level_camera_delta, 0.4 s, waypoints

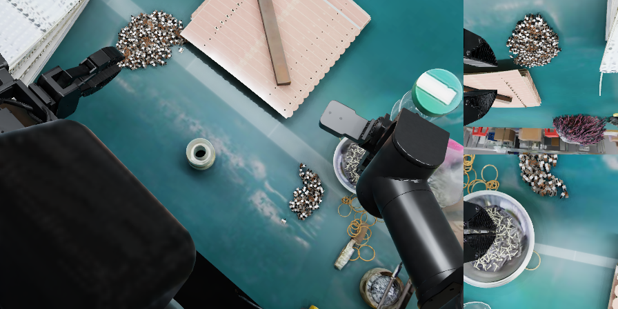R 262 1118 170, 0 100 0, 50 0 86, 3. L -217 1013 346, 61 50 61, 35 -87 35, 30. Camera 1158, 0 99 17, 100 0 0

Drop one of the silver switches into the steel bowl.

R497497500500500500518 L500499500500500500499
